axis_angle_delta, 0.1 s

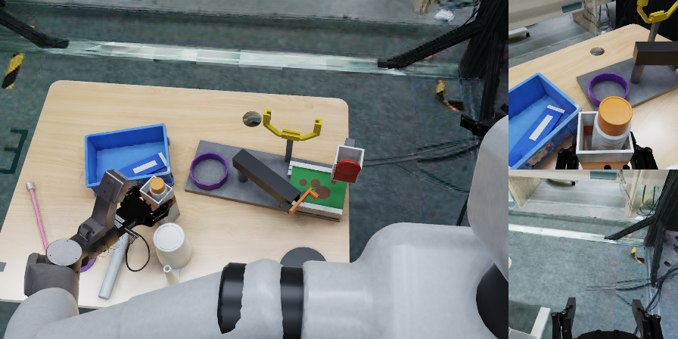R 574 -225 144, 81 14 -57, 15 -99 -2, 70. L 340 474 101, 77 -47 -43, -53 -85 0, 54. Camera -147 225 1115, 49 4 -87, 8 -100 0

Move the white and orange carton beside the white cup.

left position: 0.0 0.0 0.0; rotation: 0.95 -0.29 -0.14 0.1; gripper: 1.8
